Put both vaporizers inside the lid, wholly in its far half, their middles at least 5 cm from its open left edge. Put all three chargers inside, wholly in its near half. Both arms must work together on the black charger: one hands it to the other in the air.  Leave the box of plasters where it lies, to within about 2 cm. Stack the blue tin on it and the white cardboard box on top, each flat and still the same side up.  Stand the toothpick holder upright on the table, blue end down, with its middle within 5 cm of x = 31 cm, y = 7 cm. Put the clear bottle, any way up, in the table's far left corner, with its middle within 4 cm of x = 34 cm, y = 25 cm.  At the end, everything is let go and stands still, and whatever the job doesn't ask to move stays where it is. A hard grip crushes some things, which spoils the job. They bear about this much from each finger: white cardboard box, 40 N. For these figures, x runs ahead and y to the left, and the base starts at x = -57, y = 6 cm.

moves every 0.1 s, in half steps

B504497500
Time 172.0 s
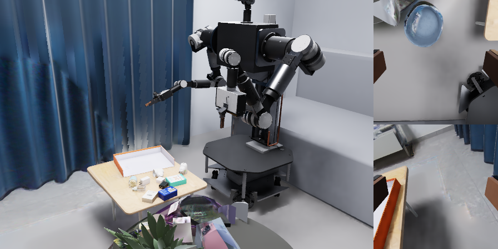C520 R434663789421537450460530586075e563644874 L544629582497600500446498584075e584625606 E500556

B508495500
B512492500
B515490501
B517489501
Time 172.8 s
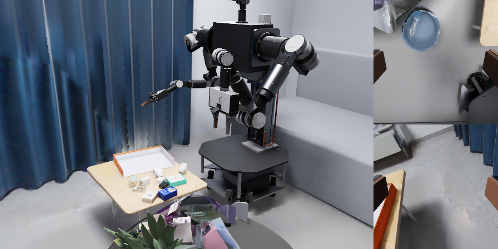C520 R426663789421537450460530586074e555644874 L536629582497600500446498584074e576625606 E500556

B517489500
B517489501
B517489501
B517489501
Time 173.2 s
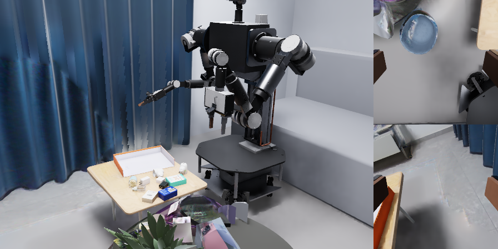C520 R421663789421537450460530586074e550644874 L531629582497600500445498584074e572625606 E500556

B517489501
B517489501
B517489501
B517489501
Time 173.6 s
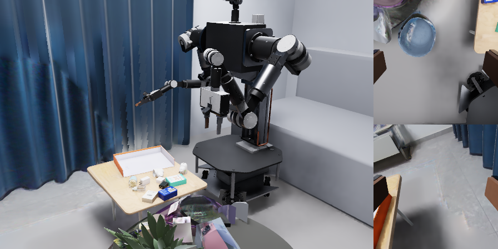C520 R416663789422537450459530586074e545644874 L527629582497600500445498584074e567625606 E500556

B517489501
B517488501
B517488501
B517488501
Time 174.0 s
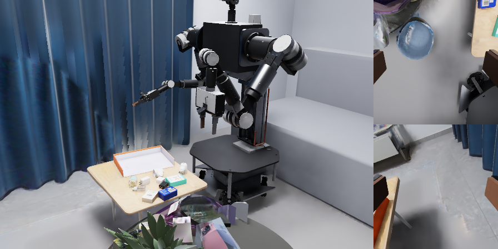C520 R411663789422537450459530586074e540644874 L522629582497600500445498584074e562625606 E500556

B517489501
B517489501
B516489501
B516489501
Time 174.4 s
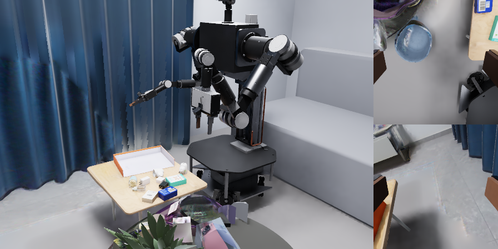C520 R406663789422537450459530586074e535644874 L517629582497600500445498584074e558625606 E500556

B516489501
B517489501
B517489501
B517489501
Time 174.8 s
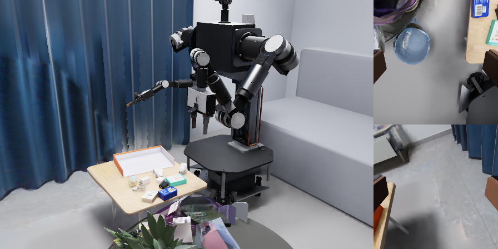C520 R401663789422537450459530586074e530644874 L513629582497600500445498584074e553625606 E500556

B517489501
B517489501
B517489501
B517489501
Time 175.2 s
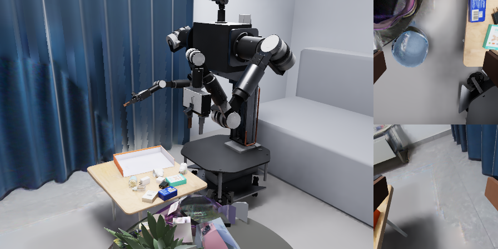C520 R396663788422537450459530586074e525644874 L508629582497600500445498583074e548625606 E500556

B517489501
B517489501
B517489501
B517489501
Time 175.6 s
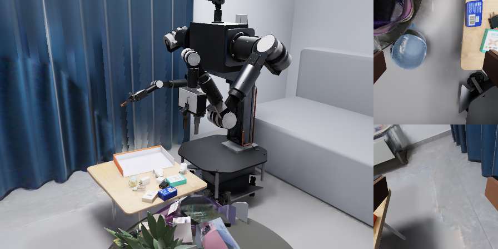C520 R391663788422537450459530586074e520644874 L504629582497600500445498583074e544625606 E500556

B517489501
B516489501
B516489501
B516489501
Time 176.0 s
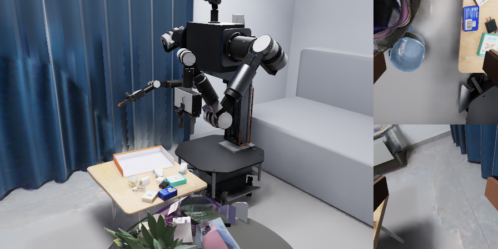C520 R386663788422537450459530586074e515644874 L499629582497600500445498583074e539625606 E500556

B517489501
B517489501
B517489501
B517489501
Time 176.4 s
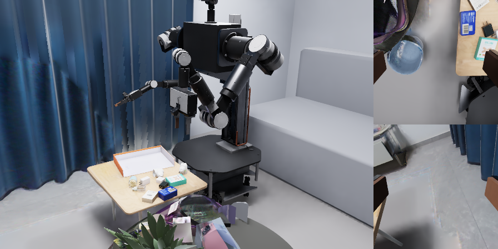C520 R382663788422537449459530586074e510644874 L494629582497600500445498583074e534625606 E500556

B517489501
B517489501
B517488501
B517488501
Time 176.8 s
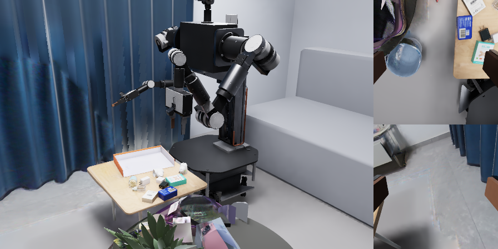C520 R377663787422537449458530586074e505644874 L490629582497600500444498583074e530625606 E500556

B517489501
B517489501
B517489501
B517489501
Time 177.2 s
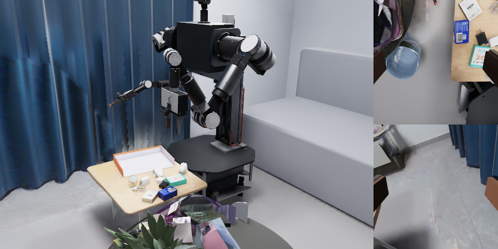C520 R372663787422537449458530586074e500644874 L485629582497600500444498583074e525625606 E500556

B517489501
B517489500
B517489501
B516489501
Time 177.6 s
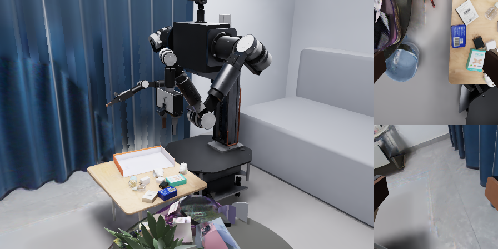C520 R367663787422537449458530586074e495644874 L480629582497600500444498583074e520625606 E500556

B516489501
B516489501
B517489501
B517489501
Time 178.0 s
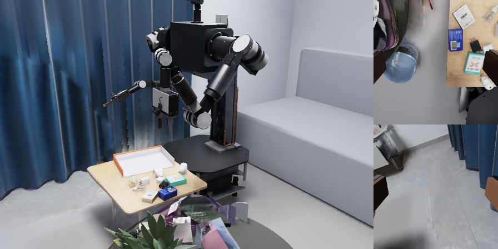C520 R362663787422537449458530586074e490644873 L476629582497600500444498583074e516625606 E500556

B517489501
B517489501
B517489501
B513491500
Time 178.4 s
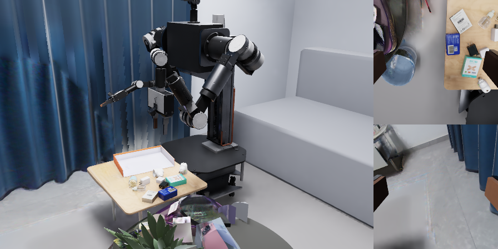C520 R357663786422537449458530586074e485644873 L471629581497600500444498583074e511625606 E500556

B509494500
B505496500
hold
hold
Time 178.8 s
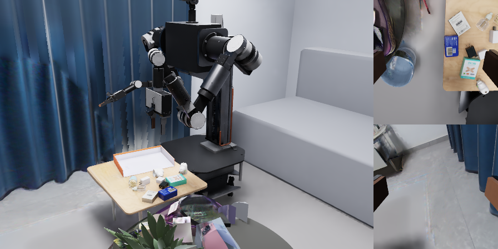C520 R355663786422537449458530586074e483644873 L470629581497600500444498583074e510625606 E500556

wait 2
L496518509
L493536517
L485568538501496498500
L477592557
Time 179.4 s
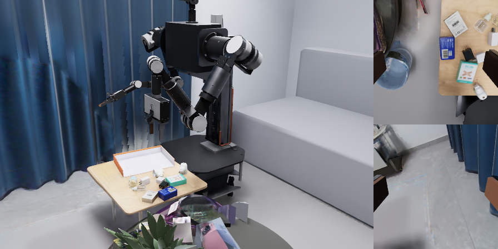C520 R355663786422537449458530586074e483644873 L466640587497600500443498582074e513631613 E500556

L473600573501496498500
L467604586499494497500
L466604588501494496500
L467604589502494497500
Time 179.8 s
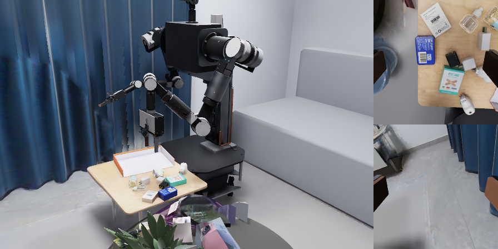C520 R355663786422537449458530586074e483644873 L459662605498600499439499579075e518642628 E500556

L466604590501494498486
L467602589501494498486
L467604589501494498481
L468602587502496497484e521516530
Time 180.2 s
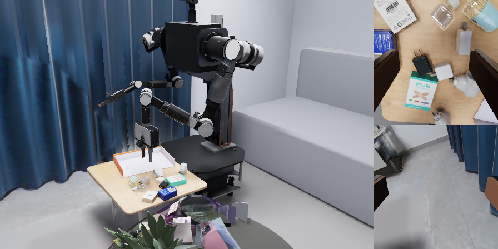C520 R355663786422537449458530586074e483644873 L450684624498600500435499576051e523648642 E500556

L473600576502496497488e519512511
L478600562499496497493
L486574543
L492546526
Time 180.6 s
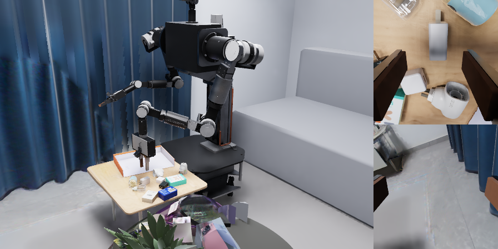C520 R355663786422537449458530586074e483644873 L446702636500600500433500575042e526650645 E500556

L497522512e504500483
L501506503e503500478
hold
hold
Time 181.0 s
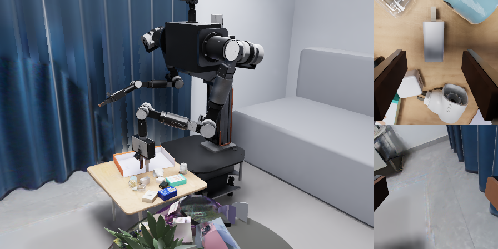C520 R355663786422537449458530586074e483644873 L445704637500600500433500575042e527650643 E500556

hold
L500518500
L503536499500498500500
L506556499
L503572499e514502476
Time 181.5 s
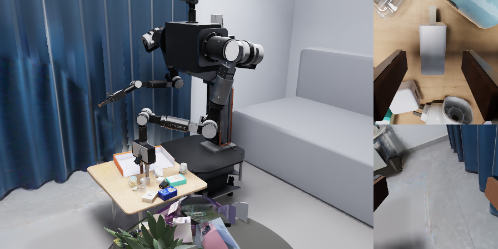C520 R355663786422537449458530586074e483644873 L445714637499600500433499574042e528651643 E500556

L503560499e510500471
L502544497
L501526498
L503512499
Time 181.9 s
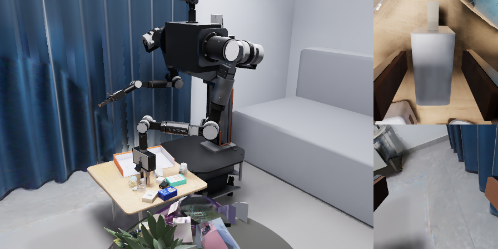C520 R355663786422537449458530586074e483644873 L446722637500600500433500574042e530651639 E500556

L502504501500500500460
L500502500500500500460e499496480
L500500500500500500478e499496480
L501500498500500500478
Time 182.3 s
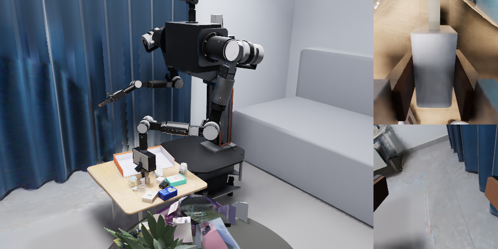C520 R355663786422537449458530586074e483644873 L446722637500600500433500574023e530651637 E500556

L500500500500500500478
hold
hold
hold
L500482500500500500506
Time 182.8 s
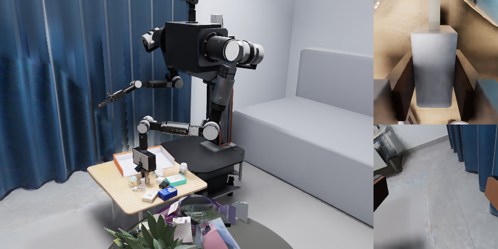C520 R355663786422537449458530586074e483644873 L446721637500600500433500574023e530651637 E500556

L502462501
L509444530500518500500
L516432556500536500500
L530458589500558500500e512504493
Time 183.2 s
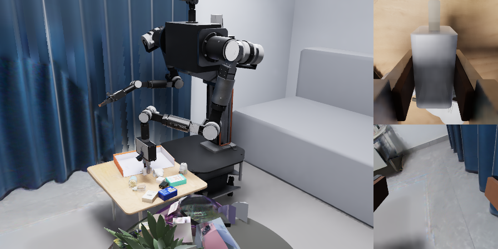C520 R355663786422537449458530586074e483644873 L449710646500600500449500586023e530651638 E500556

L538488616500574500500e517508499
L543498623500578500500
L542500624500578500500
L543502623500578500500
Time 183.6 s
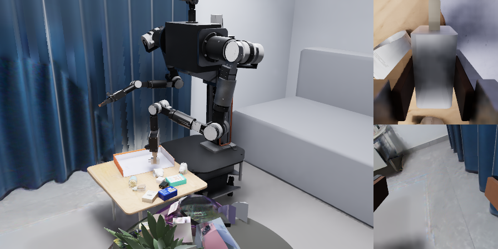C520 R355663786422537449458530586074e483644873 L458709672500600500507500600023e533653640 E500556

L544502625500578500500e513512564
L537518606500568500500e520516575
L532534596503554499500
L519530554501530498500
